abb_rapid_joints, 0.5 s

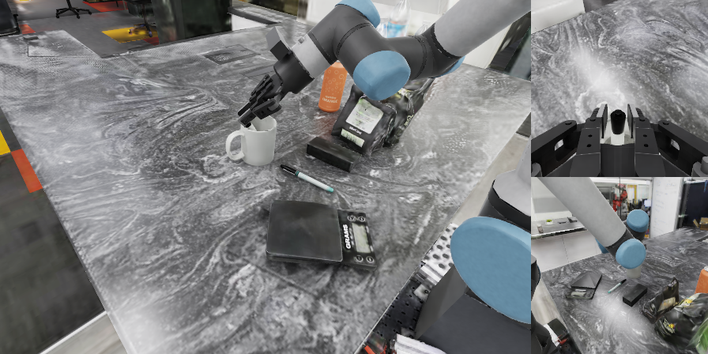R joints -210 -77 131 -161 -48 -64, 564 18 121, 53 47 -71, 66 -75 0, 24. Camera 210 454 427, 42 -63 -65, -80 -59 5
MoveAbsJ [-210.1,-76.9,130.6,-161.3,-48.0,-64.5], vmax, fine, tool0;
g_MoveTo 23.7;

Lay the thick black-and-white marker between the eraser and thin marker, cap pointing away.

MoveAbsJ [-209.4,-80.2,128.6,-156.6,-48.2,-63.5], vmax, fine, tool0;
g_MoveTo 0.1;
